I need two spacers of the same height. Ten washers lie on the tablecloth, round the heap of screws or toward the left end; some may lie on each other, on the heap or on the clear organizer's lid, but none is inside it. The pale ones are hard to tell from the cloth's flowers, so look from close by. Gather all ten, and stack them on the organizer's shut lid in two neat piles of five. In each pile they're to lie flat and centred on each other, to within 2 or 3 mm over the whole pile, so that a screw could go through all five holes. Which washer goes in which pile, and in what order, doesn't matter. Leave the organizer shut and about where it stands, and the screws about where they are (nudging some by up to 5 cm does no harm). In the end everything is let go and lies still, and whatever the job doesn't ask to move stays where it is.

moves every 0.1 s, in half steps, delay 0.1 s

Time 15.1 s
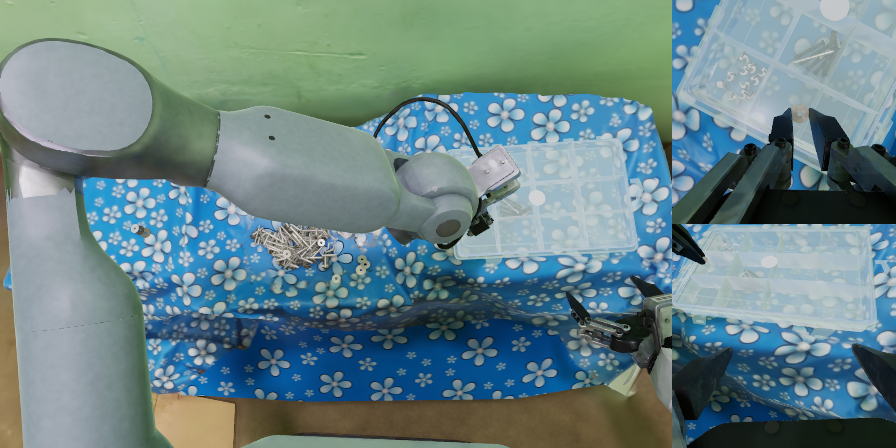C570 R581695289480559578597503523102e579644142 L540697322534590527548509412015e437581301

L498510498
L498508498
L496508499
L496510499
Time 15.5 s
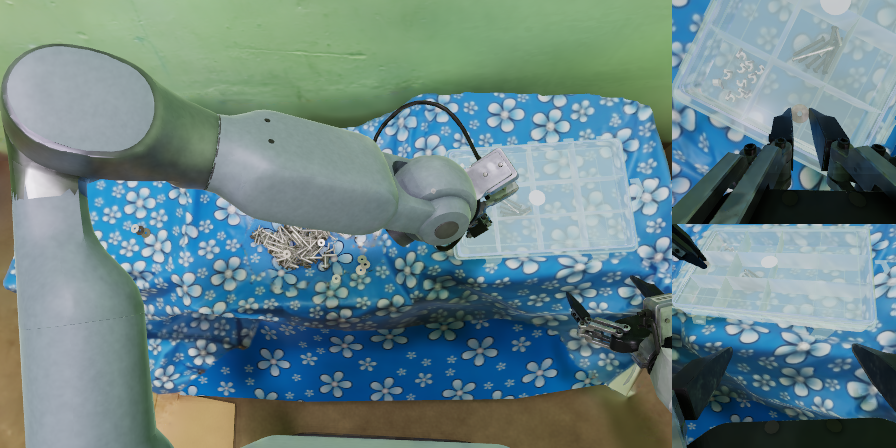C570 R581695289480559578597503523102e579644142 L540699322535590527547508412015e436584302

L495510497
L500500500
hold
hold
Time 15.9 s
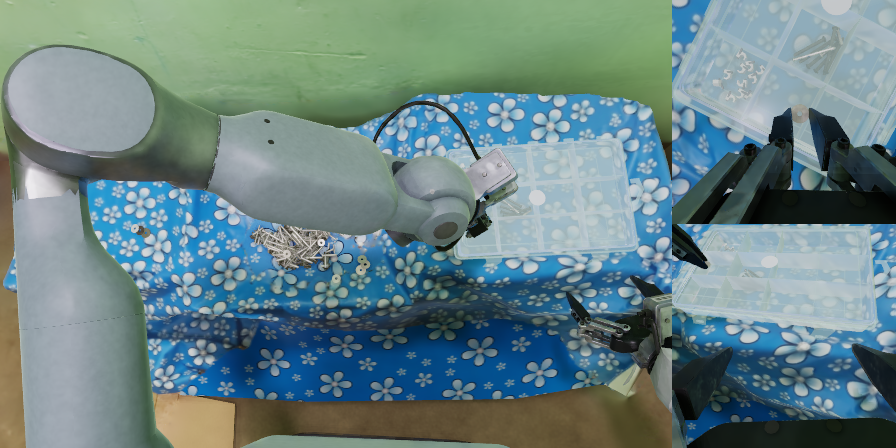C570 R581695289480559578597503523102e579644142 L540699322535590527548508412015e436584302

hold
hold
L500502500500500500514
L500502500500500500506
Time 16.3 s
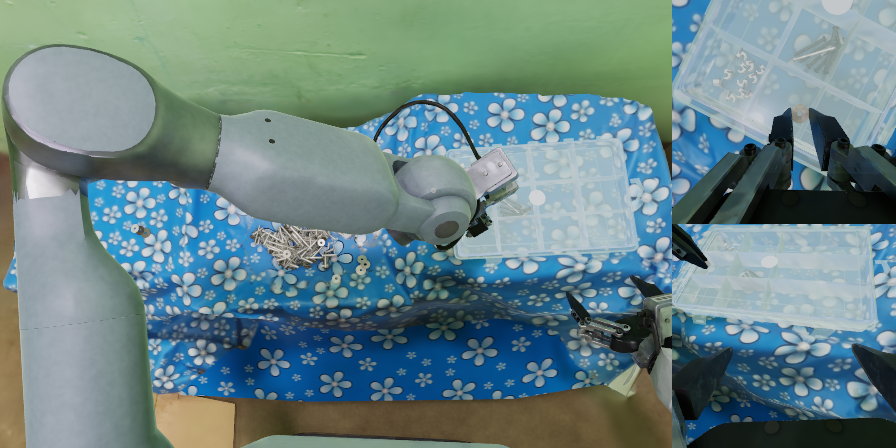C570 R581695289480559578597503523102e579644142 L540699322535590527548508412017e437584302

hold
hold
hold
hold
